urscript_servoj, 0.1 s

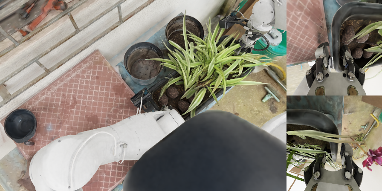R joints 60 -28 -106 -82 36 -20 50, 268 -544 116, -10 19 -98, -3 -98 -19, 44. L joints -16 -105 33 -99 -115 38 37, 274 -132 116, 31 -19 -93, -2 -98 19, 38. Camera 191 12 1040, 18 -14 -97, -62 -79 0
servoj([1.0514, -0.4855, -1.8515, -1.4227, 0.6295, -0.3476, 0.8745]) # right
rq_move(162) # right
servoj([-0.2843, -1.8288, 0.5800, -1.7200, -2.0117, 0.6679, 0.6472]) # left
rq_move(175) # left

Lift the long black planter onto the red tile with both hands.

servoj([1.0265, -0.4829, -1.8336, -1.4120, 0.6300, -0.3482, 0.8789]) # right
rq_move(255) # right
servoj([-0.2675, -1.8269, 0.5774, -1.7059, -1.9980, 0.6786, 0.6369]) # left
rq_move(255) # left
